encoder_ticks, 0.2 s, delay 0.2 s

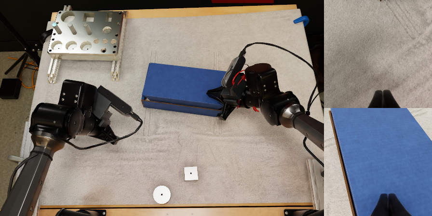R joints 21 91 -45 3 -30 -28, 355 -64 99, 39 69 -61, 88 -47 2, 0. L joints -10 64 -51 65 4 26, 245 228 162, 27 -12 -96, -60 -79 -7, 0. Camera 11 33 853, 37 6 -93, 0 -100 -7
2287,3089,1541,2079,1703,1728,0,1935,2777,1471,2793,2096,2342,0

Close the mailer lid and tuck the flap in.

2290,3111,1559,2091,1711,1723,0,1943,2777,1470,2834,2122,2337,0
